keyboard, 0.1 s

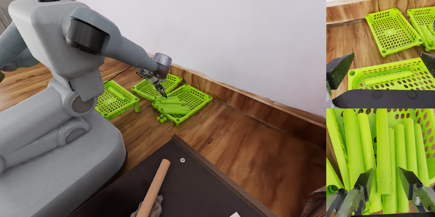R 14 740 993, 48 87 -8, 46 -33 -83, 42. L -449 486 1097, 68 57 46, 56 1 -83, 101. Camera 866, 0 66 75, 100 0 0

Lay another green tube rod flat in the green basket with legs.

R> s1
